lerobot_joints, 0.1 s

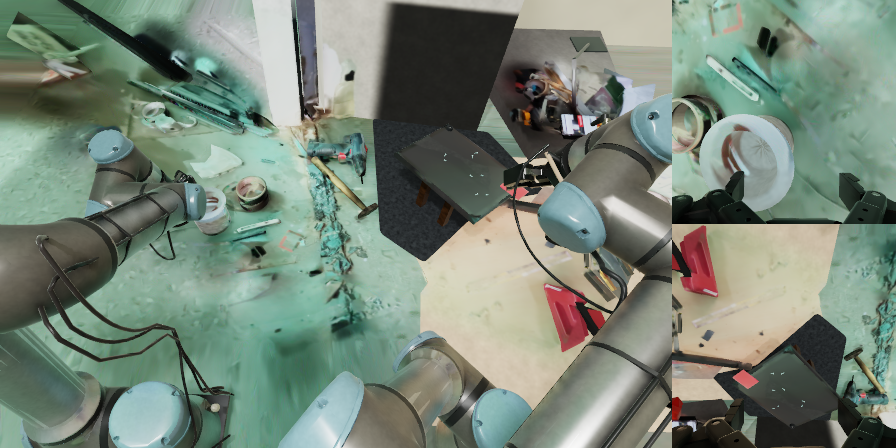R joints 45 -127 111 -95 -70 -41, 374 -363 404, 48 0 -88, 0 100 1, 88. L joints 91 -81 121 -142 -99 -55, 521 405 90, 21 -15 -97, -79 55 -26, 88. Camera -117 1 966, 57 -1 -82, 2 -100 2
{"right_j1.pos": 44.6, "right_j2.pos": -127.0, "right_j3.pos": 111.4, "right_j4.pos": -95.1, "right_j5.pos": -69.8, "right_j6.pos": -41.3, "right_grip.pos": 100, "left_j1.pos": 91.0, "left_j2.pos": -80.5, "left_j3.pos": 120.6, "left_j4.pos": -142.3, "left_j5.pos": -98.8, "left_j6.pos": -54.9, "left_grip.pos": 100}

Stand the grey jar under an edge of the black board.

{"right_j1.pos": 44.6, "right_j2.pos": -127.0, "right_j3.pos": 111.4, "right_j4.pos": -95.1, "right_j5.pos": -69.8, "right_j6.pos": -41.3, "right_grip.pos": 100, "left_j1.pos": 90.3, "left_j2.pos": -78.4, "left_j3.pos": 121.0, "left_j4.pos": -144.9, "left_j5.pos": -98.7, "left_j6.pos": -55.6, "left_grip.pos": 77}
